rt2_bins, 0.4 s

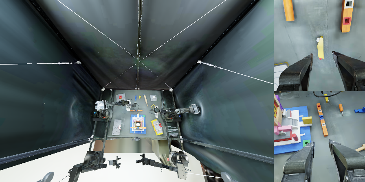R 20 -176 162, 12 85 -52, 99 -13 1, 24. L 109 131 54, 1 0 -100, -100 0 -1, 36. Camera -180 15 1234, 43 -1 -90, 1 -100 1

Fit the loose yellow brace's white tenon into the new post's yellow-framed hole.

0 128 128 128 128 128 128 156 128 139 127 130 127 128 111
